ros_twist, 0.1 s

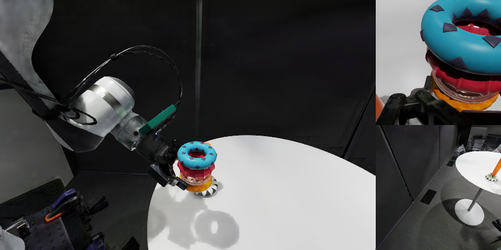R 450 -224 186, 35 -78 -52, -90 -43 3, 85. Camera 186 -484 542, 61 63 -47, 72 -70 -1

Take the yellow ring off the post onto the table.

twist: {linear: {x: 0.000, y: -0.004, z: -0.132}, angular: {x: 0.01, y: -0.01, z: -0.04}}
gripper: {position: 0.070}
